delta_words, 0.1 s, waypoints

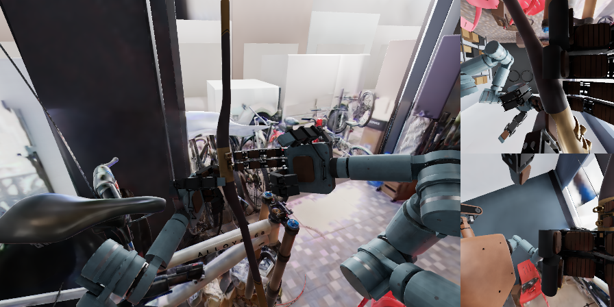R 70 186 364, -74 -29 -61, 61 -68 -40, 143, tips -78 -43 124, -125 -203 92, -99 -214 89, -14 -81 61, 5 -92 53. L -10 291 444, 95 -24 -18, 25 29 92, 32, tips -72 81 102, -78 128 113, -50 129 109, -12 82 60, 8 92 53. Base. Head -15 25. Camera 1697, 0 44 90, 100 1 0

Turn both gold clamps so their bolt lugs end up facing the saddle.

R left 4 down 1 near 1 tipaway 0 open 2t501499500i501501501m501501501r500500501l500500500 L tipaway 1 close 32t500500500m500500500r500500499l500500500 B500500500 E500504
